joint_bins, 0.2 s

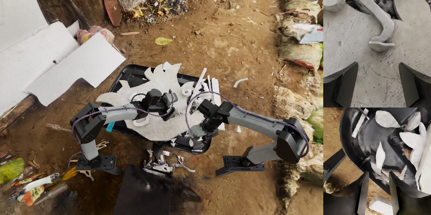R joints 49 84 56 -57 -22 -70, 136 -194 80, -24 30 -92, 86 50 -6, 34. L joints -51 107 64 9 16 7, 278 -12 87, 28 -79 -54, -93 -37 6, 69. Camera -150 19 961, 46 3 -89, 1 -100 -2

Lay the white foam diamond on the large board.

128 128 128 128 128 128 97 128 128 128 127 129 128 205
